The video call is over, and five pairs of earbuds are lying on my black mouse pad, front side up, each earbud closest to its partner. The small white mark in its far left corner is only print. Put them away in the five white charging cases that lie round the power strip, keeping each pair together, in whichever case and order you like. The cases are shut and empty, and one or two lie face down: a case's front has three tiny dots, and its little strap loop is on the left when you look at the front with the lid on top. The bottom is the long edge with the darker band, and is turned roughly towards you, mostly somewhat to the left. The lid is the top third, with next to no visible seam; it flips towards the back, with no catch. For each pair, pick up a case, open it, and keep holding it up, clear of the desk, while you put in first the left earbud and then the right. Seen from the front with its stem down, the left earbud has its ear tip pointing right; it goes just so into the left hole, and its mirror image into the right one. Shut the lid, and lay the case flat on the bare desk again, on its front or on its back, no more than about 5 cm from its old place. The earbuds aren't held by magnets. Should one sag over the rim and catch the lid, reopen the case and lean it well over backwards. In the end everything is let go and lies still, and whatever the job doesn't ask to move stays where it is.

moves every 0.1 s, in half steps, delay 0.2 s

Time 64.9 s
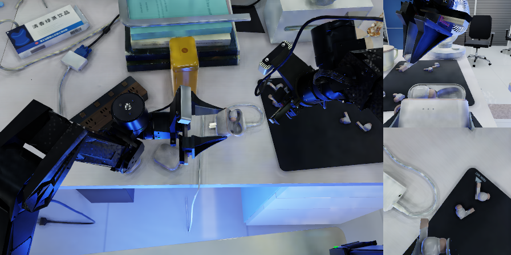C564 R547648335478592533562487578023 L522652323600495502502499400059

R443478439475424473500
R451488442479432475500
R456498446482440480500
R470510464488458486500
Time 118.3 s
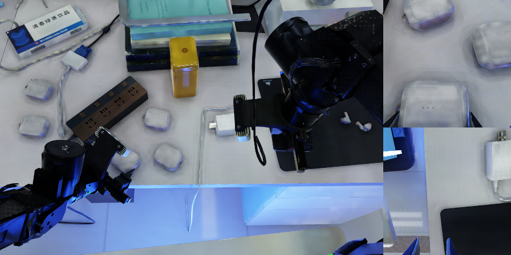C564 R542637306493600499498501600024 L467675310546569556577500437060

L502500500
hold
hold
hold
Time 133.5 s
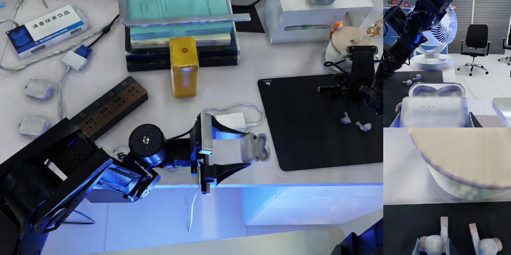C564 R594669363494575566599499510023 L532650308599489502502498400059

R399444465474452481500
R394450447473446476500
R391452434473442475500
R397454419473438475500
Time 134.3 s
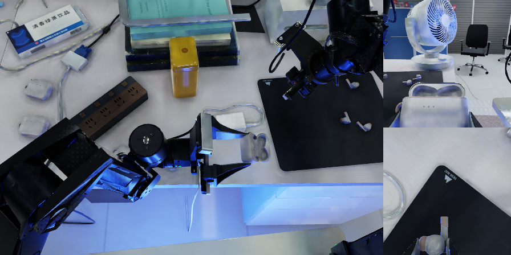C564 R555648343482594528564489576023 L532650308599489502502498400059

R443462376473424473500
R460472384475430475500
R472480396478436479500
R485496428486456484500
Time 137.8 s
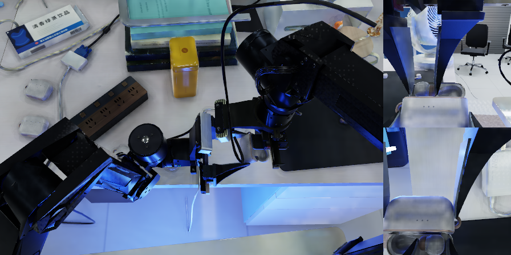C564 R537647311498600498498502600027 L532650308599489502502498400059

hold
hold
hold
hold
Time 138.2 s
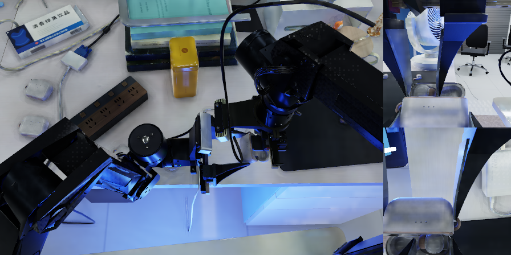C564 R537648311498600498499502600029 L532650308599489502502498400059

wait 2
R506490501
R514480500
R528476520503514504500
R537476541507528507500
R544492572516548514507
R547510592524564521507
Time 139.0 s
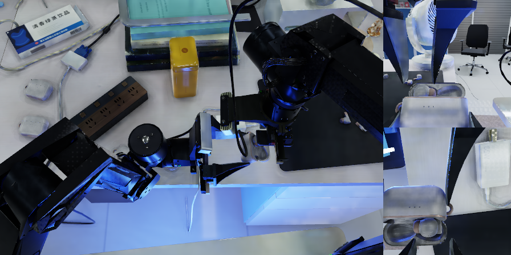C564 R542644315497600501508499600029 L532650308599489502502498400059

R556522606527572525500
R559522608529574526500
R570522605531574528500
R580524603531574528500
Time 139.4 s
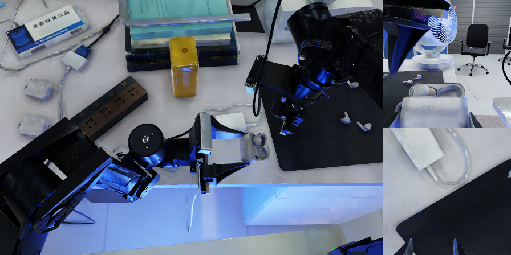C564 R553648333490598519550488586035 L532650308599489502502498400059

R593524596531572528500
R600522591533570528500
R607522578533566526500
R612522570535562526500
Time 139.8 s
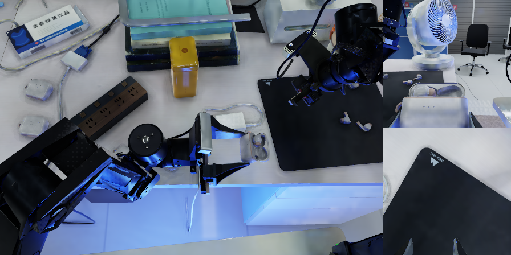C564 R571655349490590541586487550035 L532650308599489502502498400059

R618526555535558524500
R621528545536554522500
R609530530530542518500
R594530520527532513500
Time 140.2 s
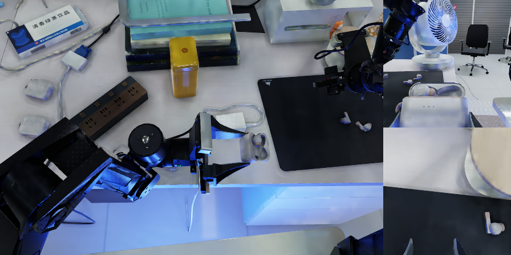C564 R594662358498580560599495510035 L532650308599489502502498400059

R563526512519516508500
R537520509514506504500
R515506508508500501500
R505498507
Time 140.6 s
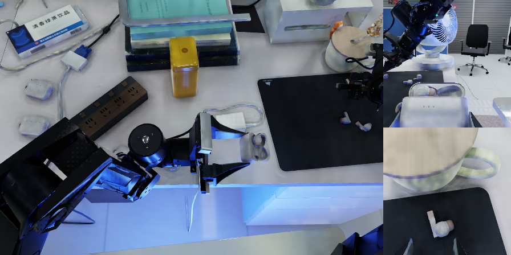C564 R608669360503574567600501495035 L532650308599489502502498400059

R501492506
R501492506
R501492504
R501492504
R500494504
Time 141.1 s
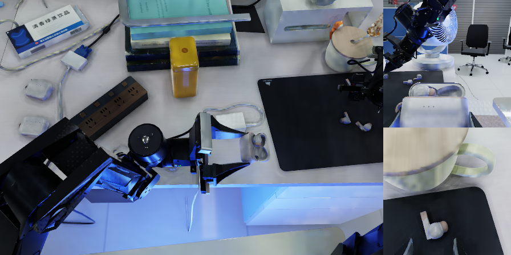C564 R608670360503573568600501494035 L532650308599489502502498400059

R500496502
hold
hold
hold
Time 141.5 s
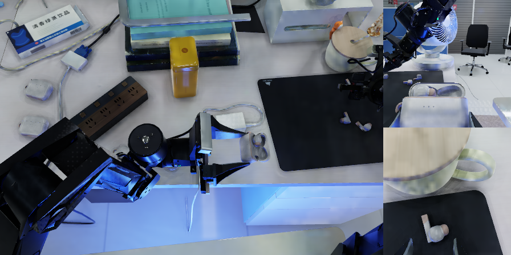C564 R608669360503573569600501495035 L532650308599489502502498400059

R501512512500504500500
R501526526500506500500
R503538527500506500500
R506536519
R507520511
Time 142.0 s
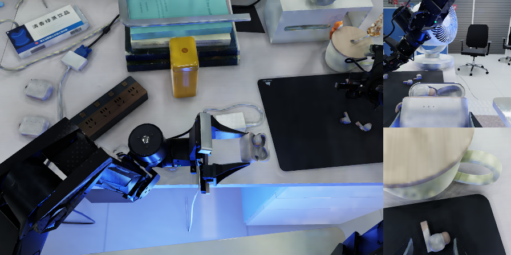C564 R608674363503573569600502494035 L532650308599489502502498400059

R503508504
R510502503500502498495
R514504500500502498495
R518504500
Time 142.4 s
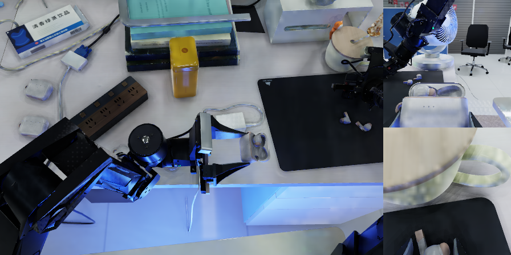C564 R608676365504572569600501494033 L532650308599489502502498400059

R520502500
R512502499
R504502500
R500504500498500502506
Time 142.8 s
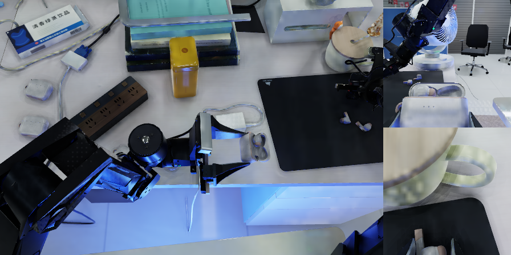C564 R611675364505572570600500492031 L532650308599489502502498400059

R500504500498500502506
R500506500
R502506498
R502504498
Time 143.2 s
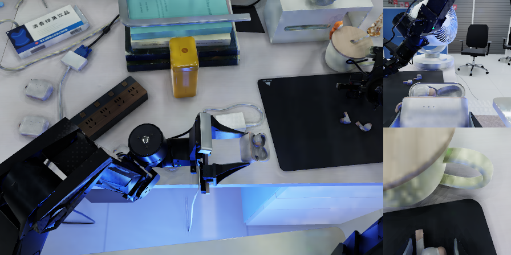C564 R611675365505572570600501493036 L532650308599489502502498400059

hold
R495502491
R490502481
R492500483
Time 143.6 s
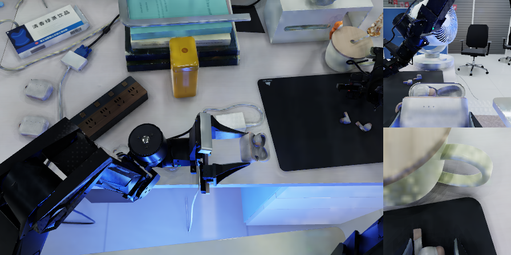C564 R611676364504572569600501492036 L532650308599489502502498400059

R497500492
hold
hold
hold
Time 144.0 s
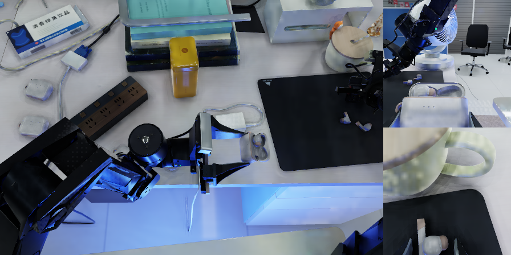C564 R611676362505572569600501492036 L532650308599489502502498400059

R498500498500500500481
R498500498500500500481
R498500498500500500490
R500500500500500500494
R500500500500500500494
